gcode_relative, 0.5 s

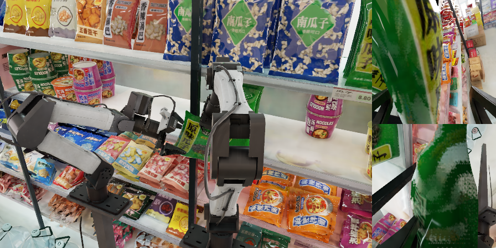R 210 -78 164, 33 36 -87, -89 -18 -42, 30. L 213 2 102, 38 -87 -33, -85 -19 -49, 90. Camera -536 -372 605, 79 39 -47, 44 -90 0

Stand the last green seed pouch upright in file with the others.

T1 G91 G1 X0.5 Y0.3 Z0.2 A0.1 B-0.2 C0.1 S0.0
T2 G91 G1 X0.7 Y-3.8 Z-1.5 A0.0 B0.5 C-0.1 S89.7
